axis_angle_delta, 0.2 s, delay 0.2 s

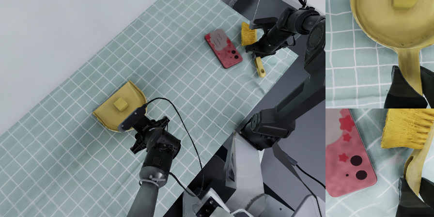R 169 -556 28, 6 -6 -100, -62 -78 1, 22. L 268 -42 60, 39 -2 -92, -4 -100 1, 29. Camera 145 5 751, 19 -20 -96, -72 -69 0

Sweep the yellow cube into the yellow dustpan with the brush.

right position: 0.2 -0.4 -1.0; rotation: -0.38 -0.30 -0.87 0.5; gripper: 4.2
left position: 0.0 -0.5 -0.5; rotation: 0.12 0.71 0.69 1.8; gripper: 6.2
